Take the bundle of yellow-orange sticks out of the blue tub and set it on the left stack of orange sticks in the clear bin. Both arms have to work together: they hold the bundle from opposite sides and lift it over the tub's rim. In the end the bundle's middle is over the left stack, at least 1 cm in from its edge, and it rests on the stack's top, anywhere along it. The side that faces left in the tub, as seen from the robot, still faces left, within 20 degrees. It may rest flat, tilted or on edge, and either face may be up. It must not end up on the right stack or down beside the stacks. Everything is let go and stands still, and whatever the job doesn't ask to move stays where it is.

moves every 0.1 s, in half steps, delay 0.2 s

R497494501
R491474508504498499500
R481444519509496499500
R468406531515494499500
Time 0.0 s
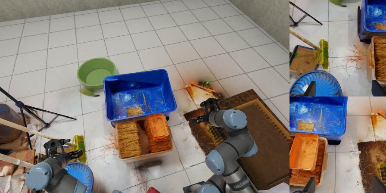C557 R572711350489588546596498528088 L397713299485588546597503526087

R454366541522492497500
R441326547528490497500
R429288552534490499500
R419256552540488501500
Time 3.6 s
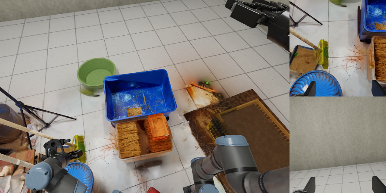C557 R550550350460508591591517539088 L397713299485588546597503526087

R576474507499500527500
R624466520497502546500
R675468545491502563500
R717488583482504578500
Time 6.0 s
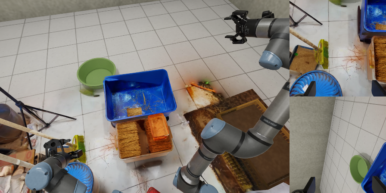C557 R590627435449550571531587461088 L397713299485588546597503526087

R454590531477496500500
R471556517485498499500
R486532510492498499500
R494516506
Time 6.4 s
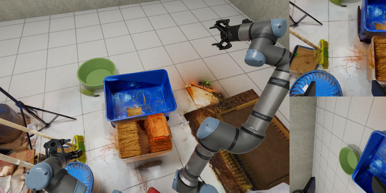C557 R583641441448558563532581451088 L397713299485588546597503526087

R499510504
R499504502
hold
hold
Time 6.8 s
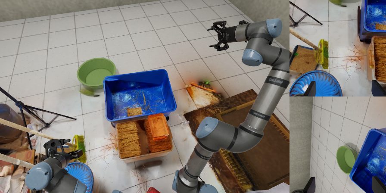C557 R582643441448559561532580450088 L397713299485588546597503526087

hold
R497508503497500501500 L502504507500498500500
R494516506496500501500 L506508515499496497500
R481538517489502502500 L512518534497488497500
R473556524484502503500 L517528550496482494500
R457584534478504503500 L525540574494474492500
R443606542472504503500 L533550594495466490500
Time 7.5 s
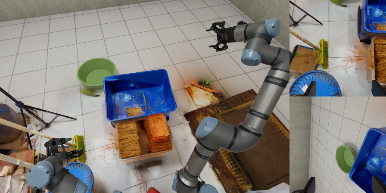C557 R580645442448561560532579448088 L398714301485588545596502529087

R426632549465506503500 L542564616494458487500
R413652550461506502500 L549572633492452487500
R396674551458508500500 L558582651491446484500
R382690548454508499500 L563588666489442483500
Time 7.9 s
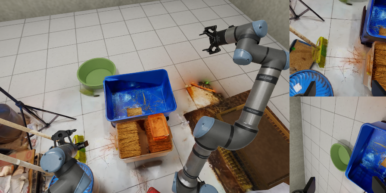C557 R573658447448567553530573438088 L401721312483590540590498543087

R369708542451510496500 L567594680489438483500
R357720535448510493500 L572600690489434482500
R347730526447512488500 L576604697488430481500
R339738514448512486500 L578608704488428481500
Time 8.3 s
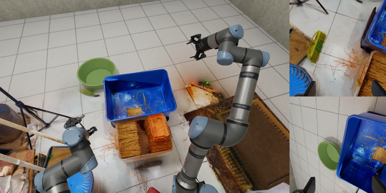C557 R559681453450576541528559424088 L408731332481593531577495563087

R335742500449512482500 L581612708488426481500
R331744488450512479500 L580614710486426480500
R331740474453512476500 L581614708486426480500
R333736464454512474500 L580614705486428478500
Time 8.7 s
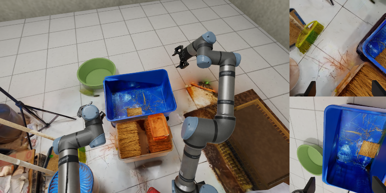C557 R539710455457586525527539412088 L417744357482596520554493584087

R339728451459512471500 L578610698488430481500
R346720443462510470500 L575608693488432481500
R357706436468510470500 L572602684488434481500
R367694433471508469500 L569596674488438481500
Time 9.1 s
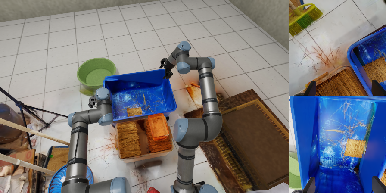C557 R520737450467594510526519405088 L426757381485598510526494596087

R382674432476508471500 L562588657489444483500
R394658432478508471500 L558582645491448484500
R411636438483506475500 L551572623492456487500
R425616442486506478500 L543562608493460489500
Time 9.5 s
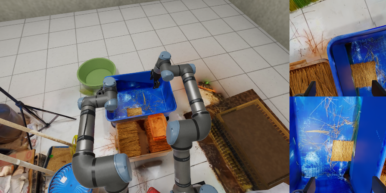C557 R504760442480598500524505403088 L434768402492600502501498600087

R444590453489504482500 L533548581494470492500
R459568465492502487500 L525536562496478494500
R474544476495502490500 L518524540497486497500
R486528487 L511514523499492497500
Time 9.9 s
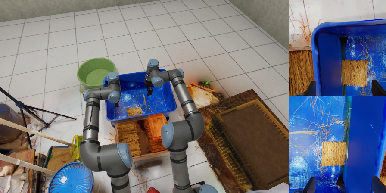C557 R495773436488599494522497402088 L439774414496600498485501599087

R492516493 L506508513
R497510497 L504506506
R498506499 L503504503
R500504500 L501502503
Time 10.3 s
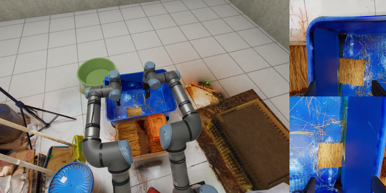C557 R493776434491599493522495402088 L440776417497600498482502598087

hold
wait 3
R500516500497502501460 L503516503497500501466
R499528502495502502460 L505530504494502504466
R497562503490506503460 L509564510490504509466
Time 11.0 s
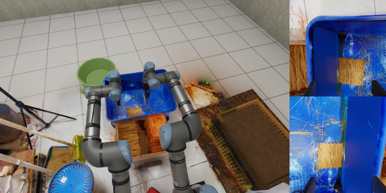C557 R493776434491599493521495402088 L440776417497600498482502598087

R497594503485510506490 L512592515488508515490
R494628506481514506460 L514628520485510518481
R494656506477516507460 L517654525482512521500
R493676508475516506460 L516674527481514523500
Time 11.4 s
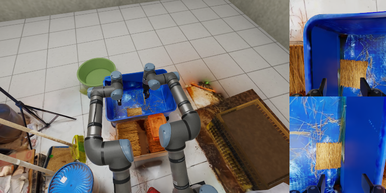C557 R493784435489599489519491402047 L441784418493600494484505599053

R492688510475516506460 L516688527481514523500
R494688511479514505464 L512688525483512519500
R494684511484512505478 L511684523486510516500
R496676511489508502491 L506676519490506511500
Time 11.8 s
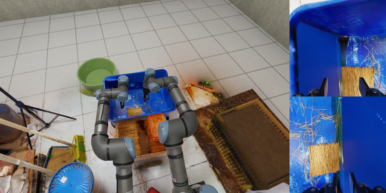C557 R492806435486597480513481403009 L443805422483598487488511599053

R496670511493506502493 L503670516496504507500
R496668511 L499668515
R496670511 L497670514
R498668512 L498670512
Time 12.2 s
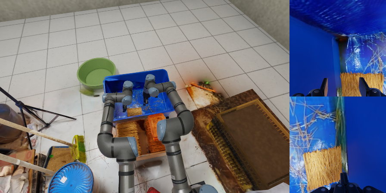C557 R491827437484596476510477403000 L444827424479596484490515598053

R497666514 L496670511
R498654512 L497656509
R498642512 L497642509
R497614509 L497614508
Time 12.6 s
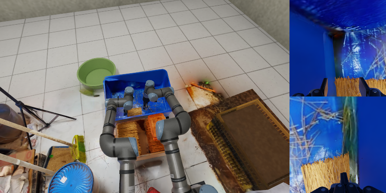C557 R491847438484596475509476403000 L444847426478596484490514598053

R497590508 L498590506
R498558506 L499560504
R499534504 L497536503
R499518502 L497520501
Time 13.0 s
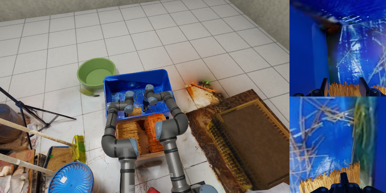C557 R491861439484596475509476403000 L444860426478596484491514598053

R499508502 L497510501
L497504501
hold
hold
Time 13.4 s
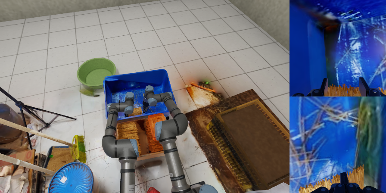C557 R491863439484596475509476403000 L444862426478596484491514598053

R499496502
R500496500
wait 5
R499496502
R499496502
hold
hold
hold
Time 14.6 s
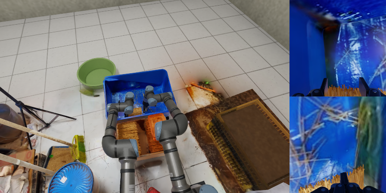C557 R491863439484596475509477403000 L443863427478596484491514599053

R499504502 L503506499
R499510502 L503510499
R497520501 L503522499
R496532501 L504532499
R494542500 L506536500
R492546499499500502500 L508538503
R488540498 L510532501
R486534497 L512526502
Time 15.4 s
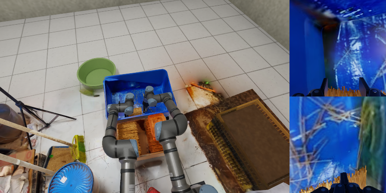C557 R490866439484596476509477403000 L443866426478596484491515598053

R484526499 L516520501
R480520497 L520514503
R478514497 L525510502
R476512496 L527506503
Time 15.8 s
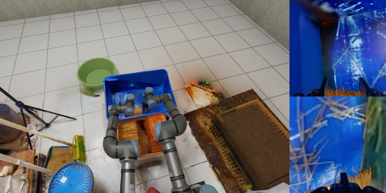C557 R489869440483595476509477403000 L444870427478596484491514599053

R479510495 L525504502
R480510495 L523502501
R485508495 L516502501
R487508495 L515502501
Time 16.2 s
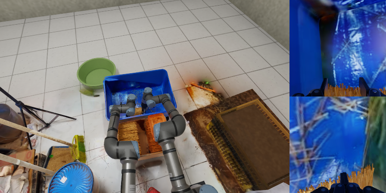C557 R486870440483595476509477403000 L447870427478596484490514598053

R489506494 L515500501
R489506494 L515500499
R489506494 L513500498
R489506494 L513500498
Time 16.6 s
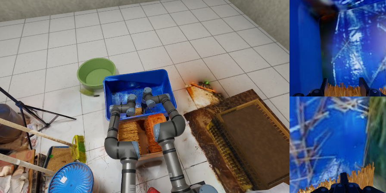C557 R486870440483596476509477403000 L447870427478596484490514598053

R489506494 L513500500
R489506494 L513500498
R489506494 L513500498
R489506494 L513500498
R489506494 L513500498
R490506492 L513500498
R490506492 L513500498
R489500494 L513494498
R489494494 L515488499
R489478494 L515472499
R489464494 L515458501
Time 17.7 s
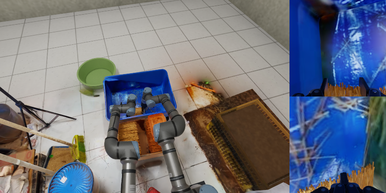C557 R486870440483596476509477403000 L447871427478596484490514598053

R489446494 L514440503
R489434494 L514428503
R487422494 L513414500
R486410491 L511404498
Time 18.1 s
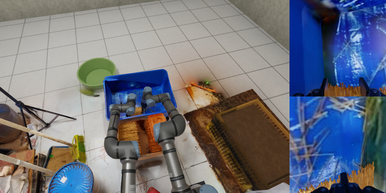C557 R486866440483596476509477403000 L447866427478596483490515598053

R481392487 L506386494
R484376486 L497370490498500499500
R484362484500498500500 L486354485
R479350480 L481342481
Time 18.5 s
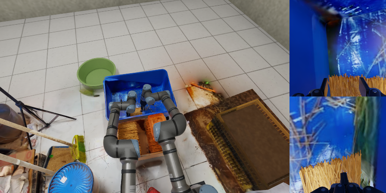C557 R484854439483595475509477403000 L448855426478596484491515598053

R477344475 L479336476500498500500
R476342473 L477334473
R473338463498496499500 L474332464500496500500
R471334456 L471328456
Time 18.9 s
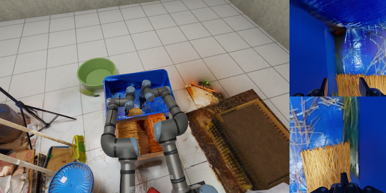C557 R482836437483595476510477403000 L446836424478596483490515598053

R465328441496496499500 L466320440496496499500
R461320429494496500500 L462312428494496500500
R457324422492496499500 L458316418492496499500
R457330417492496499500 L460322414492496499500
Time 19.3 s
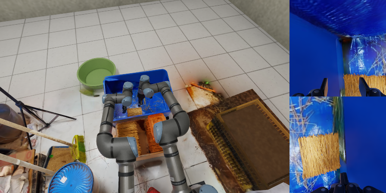C557 R478816431484595474511476404000 L442816419479596482488516598053

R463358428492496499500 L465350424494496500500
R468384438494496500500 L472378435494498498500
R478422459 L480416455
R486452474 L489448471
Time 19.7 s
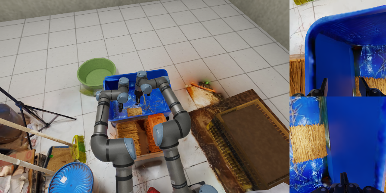C557 R474797422484594471513473405000 L438796409479595478487519597053

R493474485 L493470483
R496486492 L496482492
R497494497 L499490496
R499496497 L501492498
